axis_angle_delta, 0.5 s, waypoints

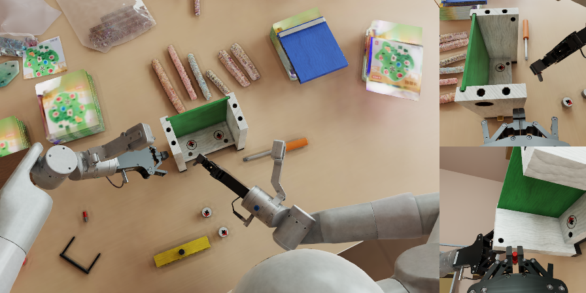R 384 20 156, 84 53 -12, 5 -29 -96, 7. L 420 105 163, 3 -77 -64, -100 -5 1, 0. Camera 130 64 1126, 27 -9 -96, -32 -95 0

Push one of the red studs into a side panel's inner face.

right position: 3.4 0.4 1.3; rotation: 0.74 0.05 -0.67 23.0; gripper: 0.0
left position: 0.0 0.0 0.0; rotation: 0.41 0.42 0.81 0.1
